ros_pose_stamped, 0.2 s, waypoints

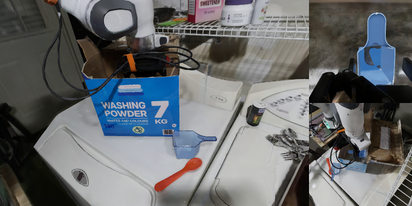R 573 -149 131, 5 3 -100, -56 83 0, 73. Camera 197 -509 446, 62 55 -57, 62 -78 -8
pose: {position: {x: 0.5727, y: -0.1486, z: 0.1312}, orientation: {x: -0.294, y: 0.955, z: 0.007, w: 0.026}}
gripper: {position: 0.0731}

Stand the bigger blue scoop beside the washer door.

pose: {position: {x: 0.5720, y: -0.1483, z: 0.1530}, orientation: {x: -0.294, y: 0.955, z: 0.008, w: 0.027}}
gripper: {position: 0.0724}
